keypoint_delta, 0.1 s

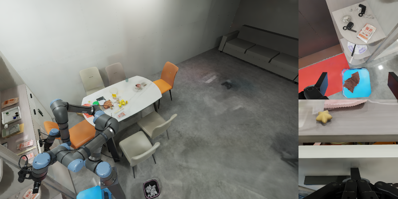R -1171 1529 710, -53 75 -40, -60 0 80, 0. L -730 1044 273, -47 87 -15, -27 2 96, 88. Camera 1470, 0 70 71, 100 0 0

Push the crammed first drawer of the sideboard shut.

R486501490
